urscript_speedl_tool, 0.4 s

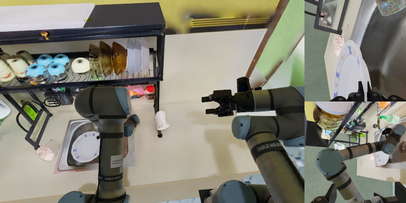R 194 495 423, -91 37 20, 39 92 7, 87. L -410 1015 589, -89 40 -22, 31 88 35, 6. Camera 1261, -2 74 67, 100 3 0

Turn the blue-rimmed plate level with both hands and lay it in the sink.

speedl(in_tool([0.000, 0.000, 0.000, 0.00, 0.00, 0.00]), a=5) # right
rq_move(0) # right
speedl(in_tool([0.013, 0.047, 0.029, -0.26, 0.19, 0.35]), a=5) # left
rq_move(254) # left
